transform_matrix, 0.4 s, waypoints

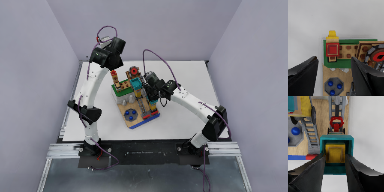R 283 -50 186, 53 25 -81, 44 -90 1, 30. L 395 183 337, 69 29 -66, 44 -90 7, 56. Camera -173 14 950, 51 -2 -86, -1 -100 1
right matrix: 0.724 0.443 0.529 0.283 0.365 -0.897 0.251 -0.050 0.585 0.012 -0.811 0.186; gripper: 0.030
left matrix: 0.574 0.437 0.692 0.395 0.336 -0.897 0.287 0.183 0.747 0.067 -0.662 0.337; gripper: 0.056

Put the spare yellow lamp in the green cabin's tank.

right matrix: 0.716 0.432 0.549 0.281 0.350 -0.902 0.253 -0.054 0.604 0.011 -0.797 0.182; gripper: 0.006
left matrix: 0.575 0.437 0.691 0.395 0.336 -0.897 0.287 0.183 0.746 0.067 -0.663 0.337; gripper: 0.055
